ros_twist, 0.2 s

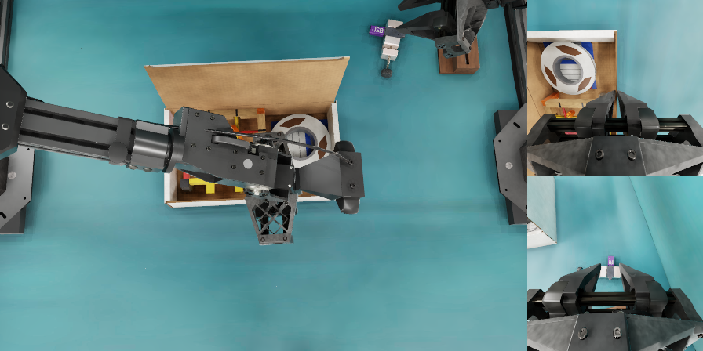R 237 -231 73, 13 75 -64, 98 -18 -1, 33. L -47 -20 47, 1 -14 -99, -100 -3 -1, 2. Camera -166 4 766, 21 0 -98, -2 -100 0

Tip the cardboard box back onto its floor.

right_twist: {linear: {x: 0.000, y: 0.000, z: 0.000}, angular: {x: 0.00, y: 0.00, z: 0.00}}
right_gripper: {position: 0.033}
left_twist: {linear: {x: -0.031, y: 0.006, z: 0.003}, angular: {x: 0.00, y: 0.00, z: 0.00}}
left_gripper: {position: 0.000}
